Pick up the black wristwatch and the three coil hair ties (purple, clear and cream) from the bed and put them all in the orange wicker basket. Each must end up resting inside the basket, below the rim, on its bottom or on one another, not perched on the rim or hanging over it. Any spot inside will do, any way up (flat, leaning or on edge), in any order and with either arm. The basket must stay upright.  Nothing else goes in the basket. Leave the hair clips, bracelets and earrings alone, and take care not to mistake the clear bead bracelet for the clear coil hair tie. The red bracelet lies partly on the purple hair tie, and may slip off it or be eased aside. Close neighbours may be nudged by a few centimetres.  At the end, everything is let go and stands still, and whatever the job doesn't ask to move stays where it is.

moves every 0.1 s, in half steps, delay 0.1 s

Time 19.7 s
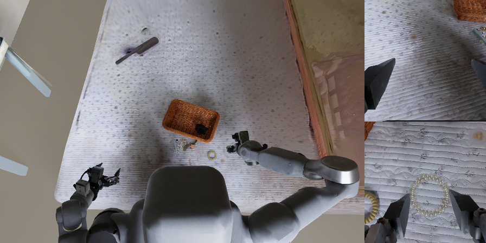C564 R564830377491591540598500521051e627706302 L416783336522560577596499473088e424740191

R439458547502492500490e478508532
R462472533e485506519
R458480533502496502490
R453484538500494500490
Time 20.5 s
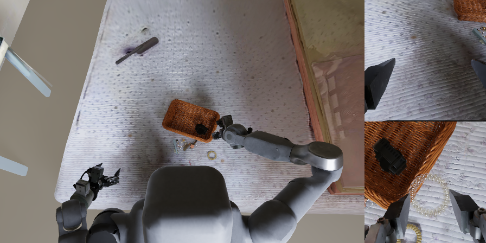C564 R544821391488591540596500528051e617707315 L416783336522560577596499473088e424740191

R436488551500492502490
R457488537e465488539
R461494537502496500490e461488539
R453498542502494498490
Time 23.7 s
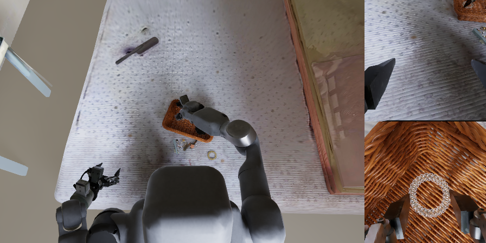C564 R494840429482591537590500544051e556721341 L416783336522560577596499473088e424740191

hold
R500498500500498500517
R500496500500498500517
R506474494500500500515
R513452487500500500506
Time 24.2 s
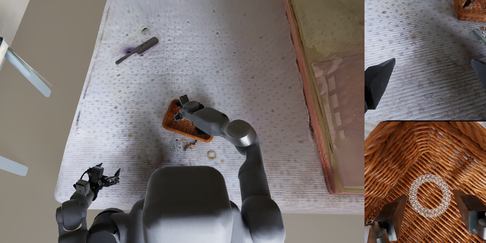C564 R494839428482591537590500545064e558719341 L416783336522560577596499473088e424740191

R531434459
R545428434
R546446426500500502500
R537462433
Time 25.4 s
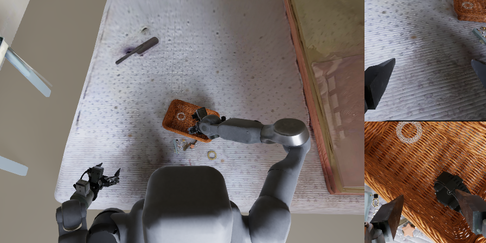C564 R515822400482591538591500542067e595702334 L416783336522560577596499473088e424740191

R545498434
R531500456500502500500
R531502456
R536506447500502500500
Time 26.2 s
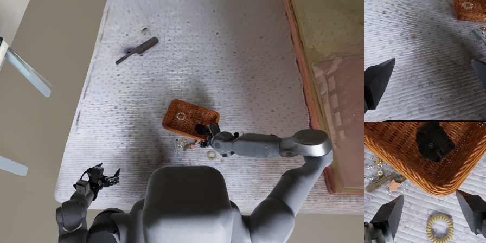C564 R529823381484591539592500539067e610702323 L416783336522560577596499473088e424740191

R540528441
R530522452496504500500
R518526469
R511530481
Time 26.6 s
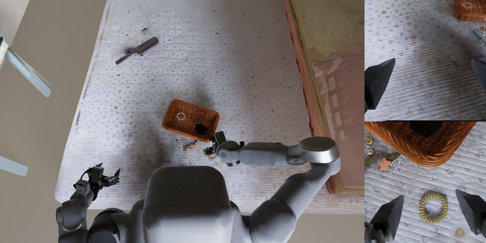C564 R535827373484591539593501537067e615704318 L416783336522560577596499473088e424740191

R513534481
R513528485
R509522489
R509518491e503516492
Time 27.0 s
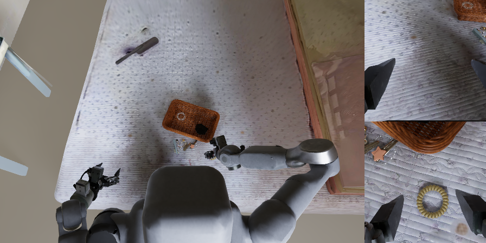C564 R537833370484591539593501537067e616706317 L416783336522560577596499473088e424740191

R508516493e503516492
R508514493
R506514496
R508514495
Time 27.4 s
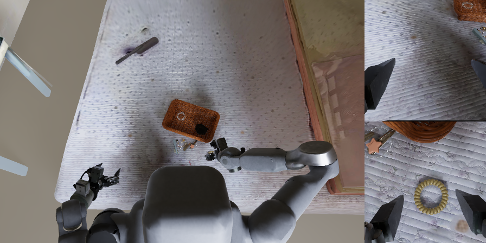C564 R538836368484591539593501537067e616708316 L416783336522560577596499473088e424740191

R506508496
R504504498
hold
hold
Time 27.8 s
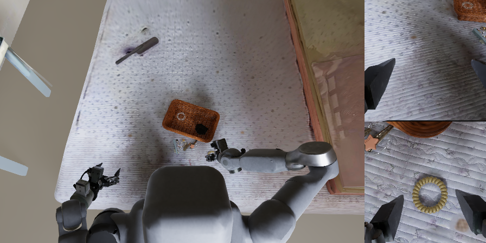C564 R538837368484591539593501537067e616709316 L416783336522560577596499473088e424740191

R502512502
R502520502
R500522500
R498514498
R498512500
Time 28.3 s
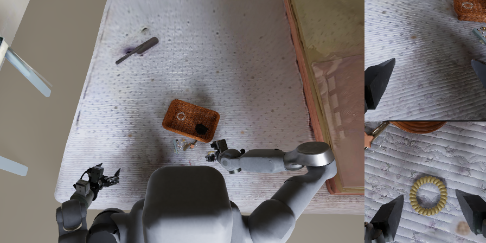C564 R539840368484591539593501537067e615711317 L416783336522560577596499473088e424740191

R498512500
R500516500
R500516498
R500514498
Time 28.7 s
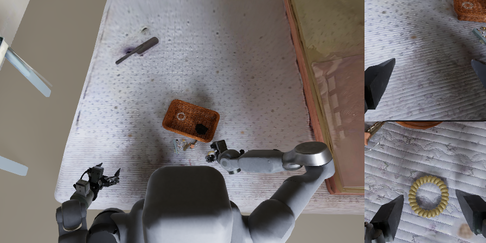C564 R539843368484591539593501537067e614712317 L416783336522560577596499473088e424740191

R498508498
hold
hold
hold
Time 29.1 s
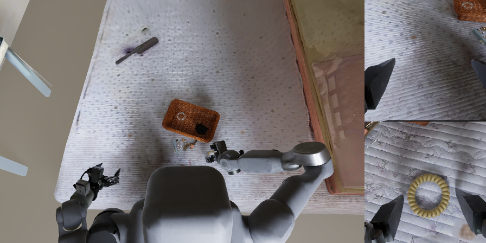C564 R538844368484591539593501537067e613713317 L416783336522560577596499473088e424740191

R500500500502500498460
R500500500502500498460
R498500498500500500460
R498500496498500500460
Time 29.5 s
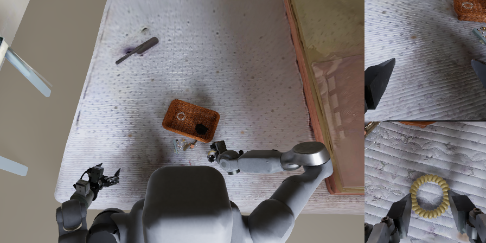C564 R539844369485590540593499537046e613713318 L416783336522560577596499473088e424740191

R498500496498500500460
R498500498500500500460
R498476496
R498452494
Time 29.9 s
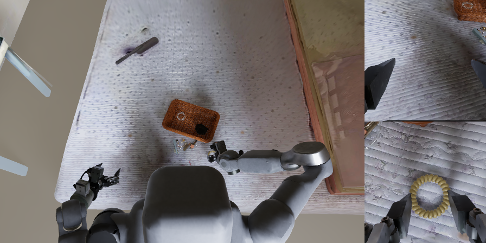C564 R539844368485591539593500537046e613712318 L416783336522560577596499473088e424740191

R487416509500506502490
R476394524500512502490
R448398552502522502490
R435416569504530502490e463514535
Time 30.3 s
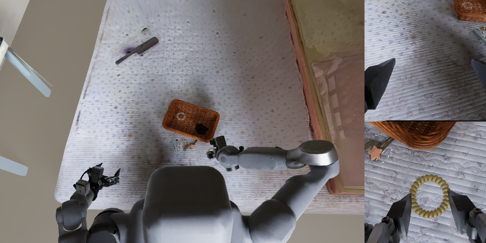C564 R537829370489591539596499529046e615708318 L416783336522560577596499473088e424740191

R427446570504526504490e449530540
R437474563502524504490
R446486558500524500490
R463490541500514500490
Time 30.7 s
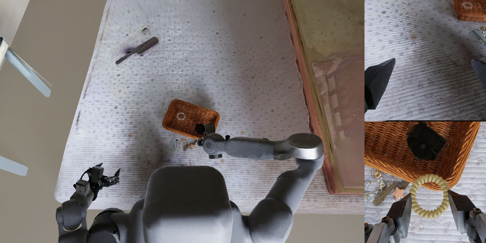C564 R525820382496591541599500510046e606711325 L416783336522560577596499473088e424740191

R463496543502514502490
R462506549500522500490
R446506558502524500490
R463502539502514502490e453530516
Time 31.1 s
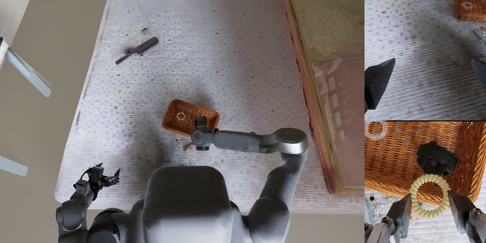C564 R518820391502591542600499497047e595715331 L416783336522560577596499473088e424740191

R467510537500514502490e455534512
R465520545498522500490
R450520554500524500490
R467512537500516500490
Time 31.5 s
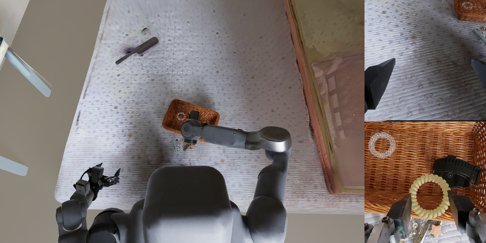C564 R510823400507591541599500484047e583721335 L416783336522560577596499473088e424740191

R471520534500514500490
R469532543500518500490
R461536543500520500490
R472526530500514500490
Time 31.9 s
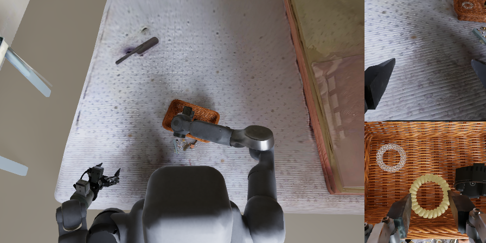C564 R504828407512591541596500473047e570725337 L416783336522560577596499473088e424740191

R484526521500506500490
R489530517e471528490
R491530513e475528488
R488528505
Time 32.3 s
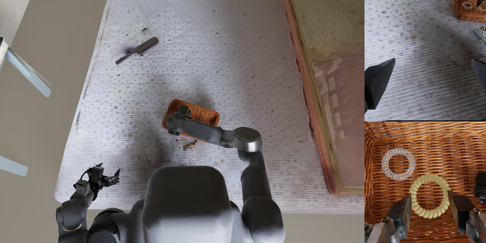C564 R500833412514590541595499469047e561729337 L416783336522560577596499473088e424740191

R490520507
R494516506
R496514506
R496514506
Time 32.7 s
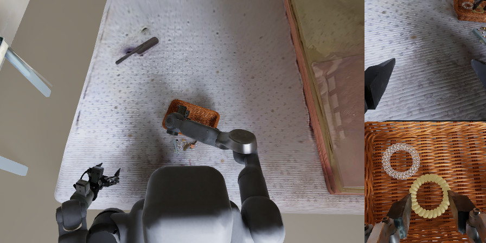C564 R499837413513591540595500469047e557732336 L416783336522560577596499473088e424740191

R496514504
R496512504
R498508502
Re500510494
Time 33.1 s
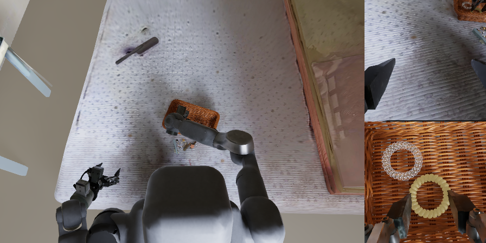C564 R498840414514591540595500469047e554733336 L416783336522560577596499473088e424740191

Re502508496
R498502496
hold
hold
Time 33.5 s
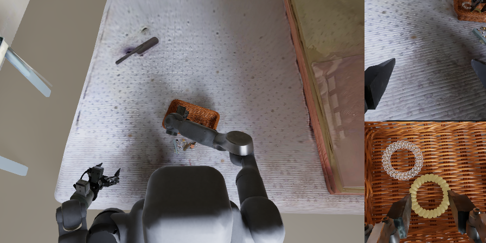C564 R498840414514591540595499469047e554734335 L416783336522560577596499473088e424740191

hold
R500498500500502502522
R500496500500500502522
R502474496500500500519
R502450494500500500507
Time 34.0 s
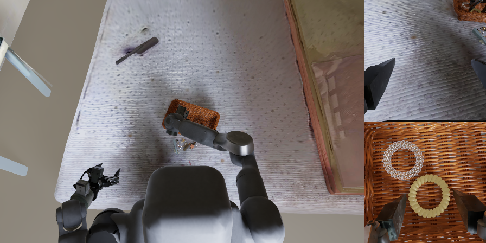C564 R498839414514591540595500468063e555733335 L416783336522560577596499473088e424740191

R496424476
R496414454502496502500
R491436440500480502500e572486496
R491460438500466502500e573490490
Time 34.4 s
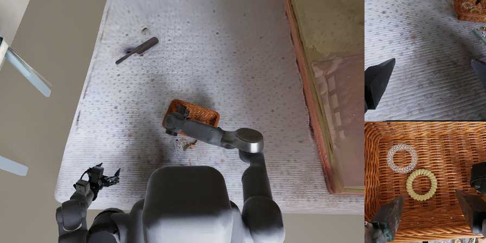C564 R498826407513591540596499471067e564729336 L416783336522560577596499473088e424740191

R499480432500462500500
R500490428500460500500
R499494430500460500500
R501500430500462500500
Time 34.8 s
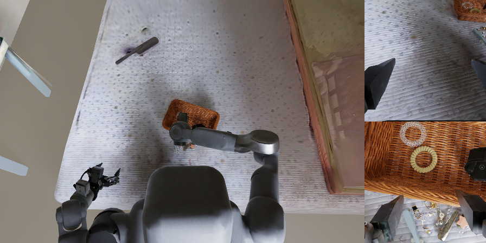C564 R497822395502591542600500496067e578727334 L416783336522560577596499473088e424740191

R501504430500462500500
R502508428498462500500
R504512427498462500500e550500476
R505514429500462498500e546502474
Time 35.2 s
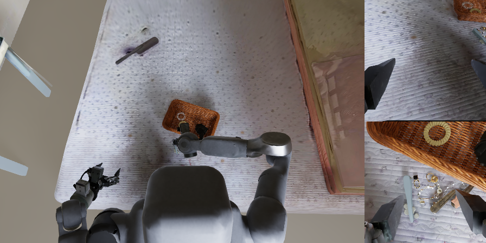C564 R497823382490590541597500523067e588725331 L416783336522560577596499473088e424740191

R502520426498462500500
R500520426498462500500
R507522429500462498500
R505522429500462498500
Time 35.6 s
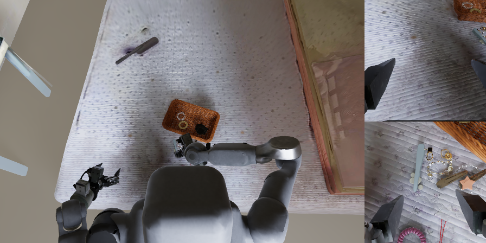C564 R496827368479590537587500549067e595724327 L416783336522560577596499473088e424740191

R505526429498462498500
R505524437498466500500
R507516459498478500500
R508516467500490498500
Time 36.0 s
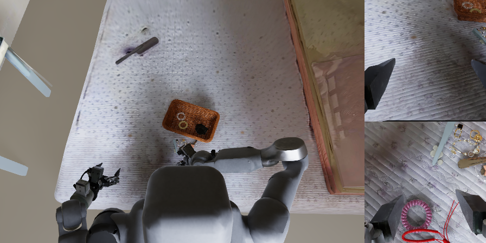C564 R496831356471591531573500569067e599722326 L416783336522560577596499473088e424740191

R502516474e494494506
R500520468498496500500e492496507
R500514474
R501510482
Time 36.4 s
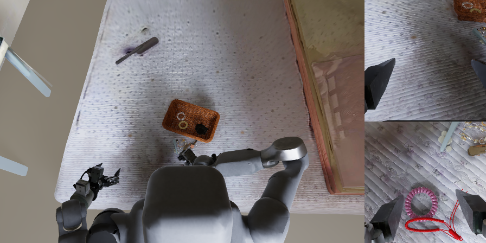C564 R497834351470591530570500571067e599722326 L416783336522560577596499473088e424740191

R498510480500496500500
R498510480
R498508480
R499508482
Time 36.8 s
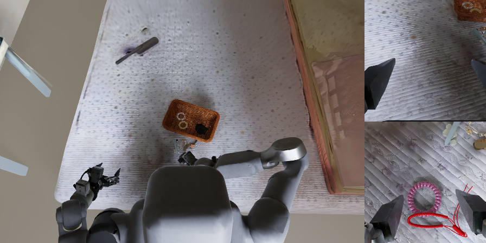C564 R497836349470591529569500572067e599722326 L416783336522560577596499473088e424740191

R499506484e494496506
R497504490e494494506
R498500496
hold
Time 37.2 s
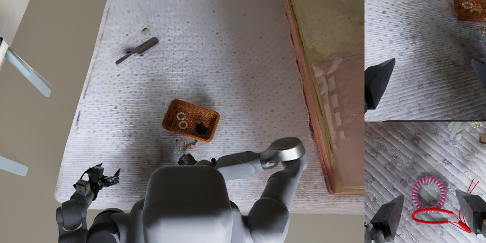C564 R497837347469591529569500572067e598723326 L416783336522560577596499473088e424740191

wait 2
R498510500
R498518500
R500522500
R502516498
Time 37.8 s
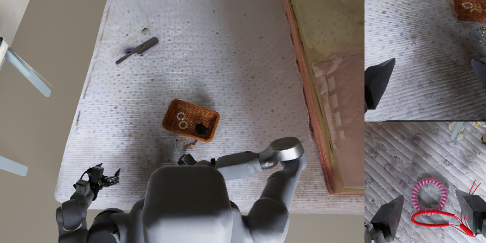C564 R496839347469591529569500573067e597723326 L416783336522560577596499473088e424740191

R500514498
R500516498
R500518498
R502518498
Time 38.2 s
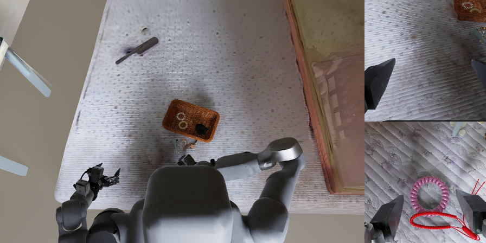C564 R496842347469591529569500573067e596725326 L416783336522560577596499473088e424740191

R500514498
R502510498
R500504498
hold
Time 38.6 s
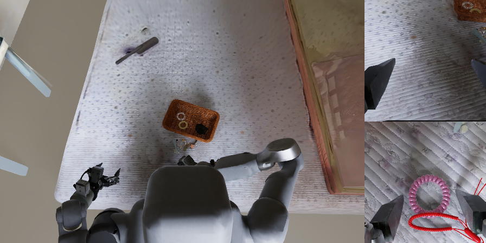C564 R496844347469591529569500573067e596725326 L416783336522560577596499473088e424740191

hold
hold
R500502498500498500460
R500502500500498500460
R502502500500500500460
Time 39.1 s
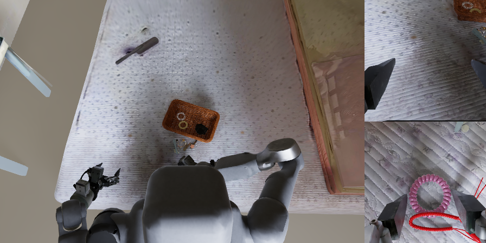C564 R496844347469591529568500573054e596726326 L416783336522560577596499473088e424740191

R502500502500500500460
R502500502500500500460
R502500500500500500460
R493496513
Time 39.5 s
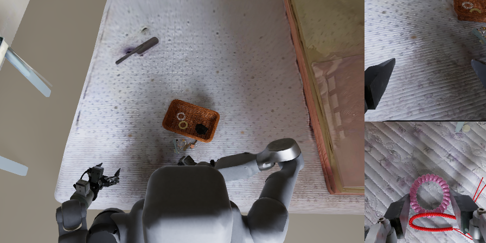C564 R496844347469591529568500573050e596725326 L416783336522560577596499473088e424740191

R484492521
R477476538
R475460546
R482442552
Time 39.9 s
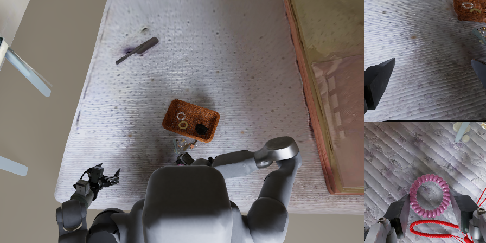C564 R493842350469591528568501573050e594724328 L416783336522560577596499473088e424740191

R488432547
R492452529
R497478514
hold
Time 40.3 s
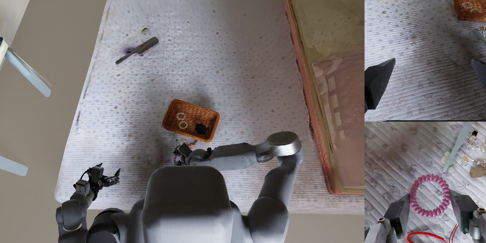C564 R491832357469591529568500573050e594719330 L416783336522560577596499473088e424740191

hold
hold
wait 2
R505486518
R513470533
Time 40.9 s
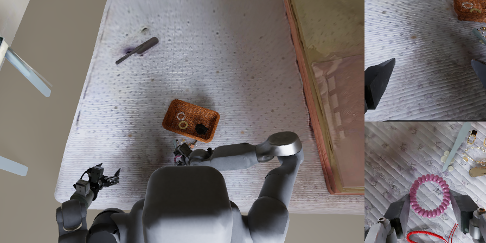C564 R491832357469591528568500573050e595718330 L416783336522560577596499473088e424740191

R519462559
R521464569e505450514
R523470568e499450516
R528474572504504498490
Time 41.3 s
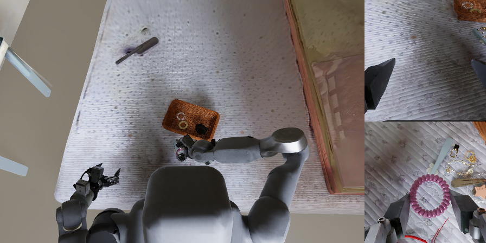C564 R494825366468591528568501573050e596712331 L416783336522560577596499473088e424740191

R527478570
R528478572500504498490
R528478578502506500490e493460513
R526480580502506500490e487458515
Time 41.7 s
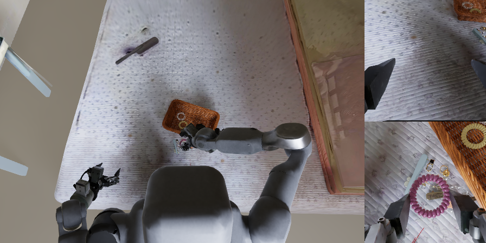C564 R499821379469591528570501572050e596706333 L416783336522560577596499473088e424740191

R530486576
R528492574502504498490
R530498576
R526500574502504500490e475478516
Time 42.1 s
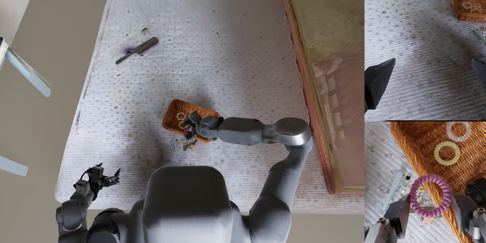C564 R504819393470591529571501570050e594700335 L416783336522560577596499473088e424740191

R528508574e469480518
R530516574502504498490
R532520572
R525536562
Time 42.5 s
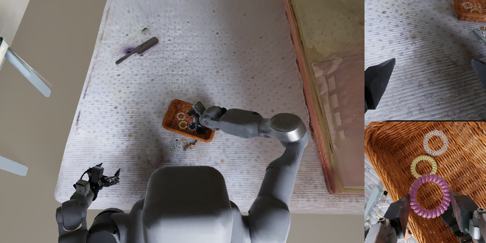C564 R509820406470591530573501568050e589698338 L416783336522560577596499473088e424740191

R522552552500504498490
R519556543e455526516
R512536527e465510513
R511532517
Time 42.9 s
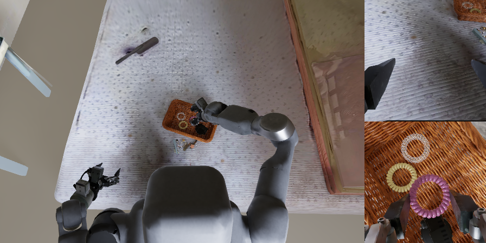C564 R512828416471591531574501567050e583703340 L416783336522560577596499473088e424740191

R505536510
R504540506
R502532502
R500524504
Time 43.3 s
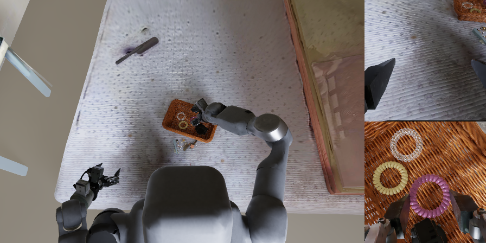C564 R513834418472591531574500567050e579706341 L416783336522560577596499473088e424740191

R500520504
R500520502
R500520502
R500520502
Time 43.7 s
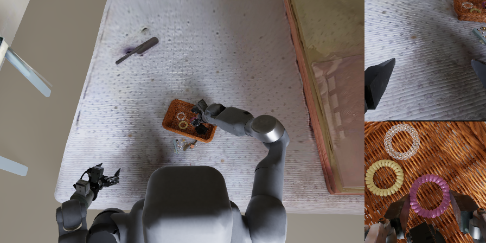C564 R514837418472591531574500567050e578708341 L416783336522560577596499473088e424740191

R500516502
R500510502
R498506500
hold
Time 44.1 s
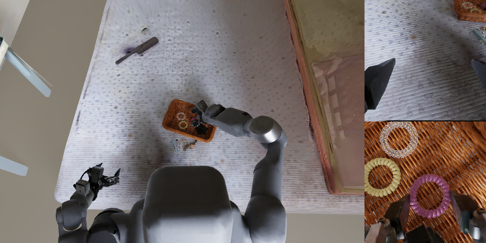C564 R514839419472591531574500567050e577710341 L416783336522560577596499473088e424740191

hold
hold
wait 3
R500498500500500500518
R500496500500500500518
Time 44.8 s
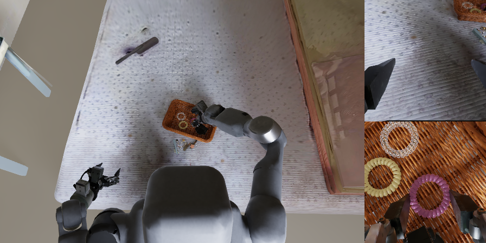C564 R514840419472591531574500567051e576710341 L416783336522560577596499473088e424740191

R500474500500500500516
R500450500500500500506
R502416500
R500396498
